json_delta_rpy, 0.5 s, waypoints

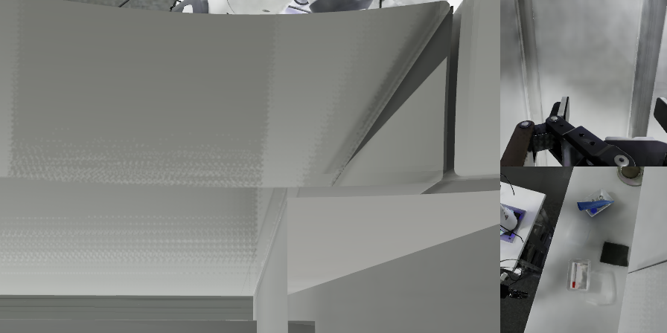R 404 342 -70, -8 88 -47, -3 47 88, 87. Camera 251 711 1371, 2 -22 -97, -100 -7 0

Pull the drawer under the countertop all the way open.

{"arm": {"position": {"x": 10.3, "y": 2.9, "z": -4.2}, "rotation": {"roll": 3.3, "pitch": -0.7, "yaw": -0.9}}}
